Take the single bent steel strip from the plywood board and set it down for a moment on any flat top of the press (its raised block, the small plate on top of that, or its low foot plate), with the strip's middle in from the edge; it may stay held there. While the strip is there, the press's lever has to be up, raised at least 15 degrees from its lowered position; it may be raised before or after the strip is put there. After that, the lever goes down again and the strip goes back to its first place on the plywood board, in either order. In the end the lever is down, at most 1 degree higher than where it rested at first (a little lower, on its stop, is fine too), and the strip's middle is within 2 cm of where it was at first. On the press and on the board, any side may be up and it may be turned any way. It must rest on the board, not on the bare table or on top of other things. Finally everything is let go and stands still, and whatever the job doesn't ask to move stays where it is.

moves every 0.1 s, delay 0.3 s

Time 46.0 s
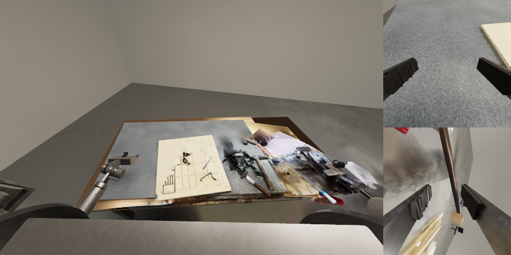C543 R762694274587549504549413505049e698604210 L368721403503567574600497499096e363671265 E500543

R539505470492499492500
R536508484496499496500
R537509493498500498495
R537510497499500499495
R531508500500500500495
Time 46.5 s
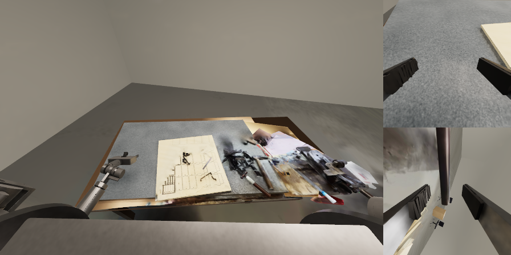C543 R784695252595531499530408524051e696606208 L368721403503567574600497499096e363671265 E500543

R525507501
R513503501
R503500500
hold
hold
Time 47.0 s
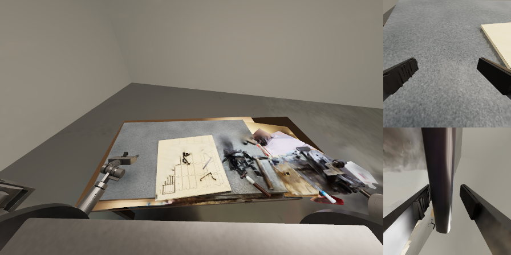C543 R800699251595530499530408525044e698610214 L368721403503567574600497499096e363671265 E500543

R500504500501500500484
R500507499502500500484
R500514497505500500494
R500520496507500500500
R499524496508501501500
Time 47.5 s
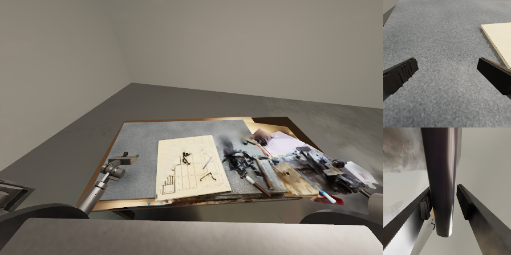C543 R800700251595530499529408524032e698612215 L368721403503567574600497499096e363671265 E500543

R499525497508501501500
R500525498508500501500
R500525498508500501500
R499525499508500501500
R499526500508500501500
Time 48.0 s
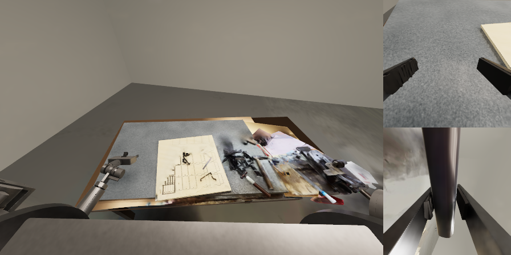C543 R801712249595531503530405511028e692622216 L368721403503567574600497499096e363671265 E500543

R499526501508500501500
R499526502508500501500
R499523503507500500500
R499520504507501500500
R499513503505500501500
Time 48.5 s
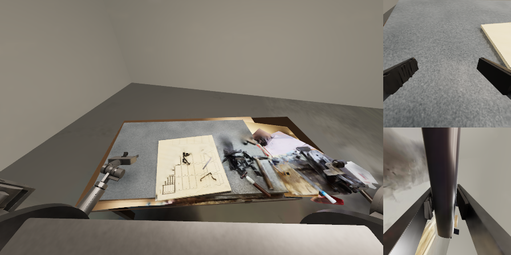C543 R801725249595531509531405496028e687634223 L368721403503567574600497499096e363671265 E500543

R499508502
R500503501
hold
hold
hold
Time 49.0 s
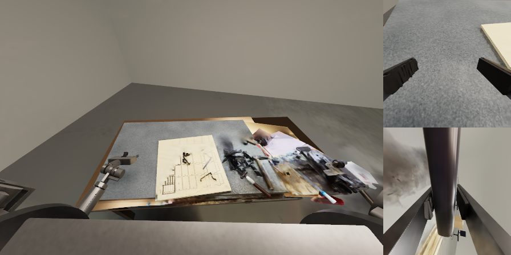C543 R800733250595531511532406488028e684642231 L368721403503567574600497499096e363671265 E500543

hold
R491495498500500500540
R482491497500500500540
R470488493500500500517
R460486493
R458487492
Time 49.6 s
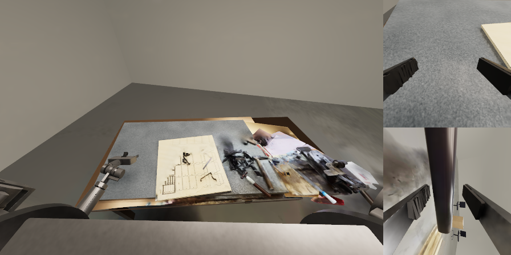C543 R798731251595531511532406488060e683640227 L368721403503567574600497499096e363671265 E500543

R460488493
R471491494
R480494496
R490498498
R498500499
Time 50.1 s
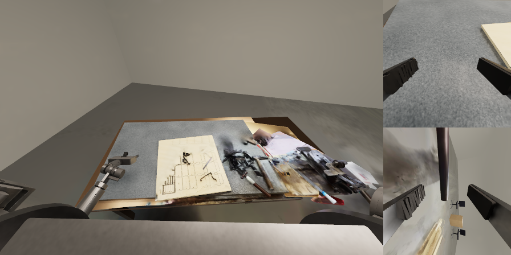C543 R778724248595530511532406488069e679632208 L368721403503567574600497499096e363671265 E500543

hold
hold
hold
hold
hold
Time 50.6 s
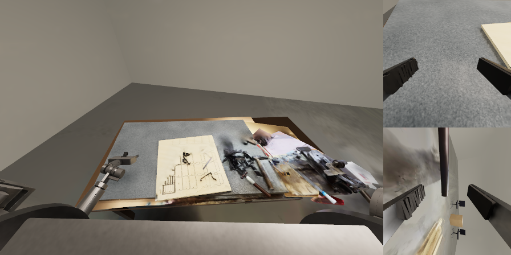C543 R774723247595530511532406488069e677630205 L368721403503567574600497499096e363671265 E500543

hold
hold
hold
hold
hold
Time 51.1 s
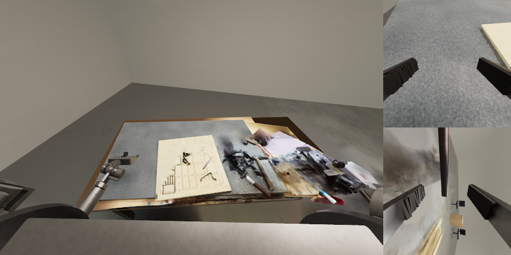C543 R774723247595530511532406488069e677630205 L368721403503567574600497499096e363671265 E500543

hold
hold
hold
hold
hold
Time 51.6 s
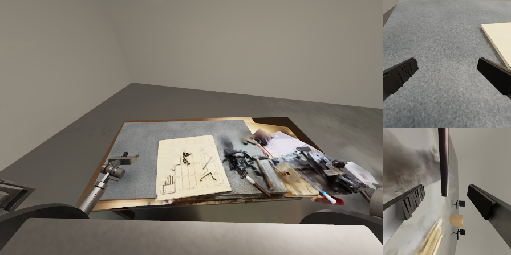C543 R774723247595530511532406488069e677630205 L368721403503567574600497499096e363671265 E500543

done
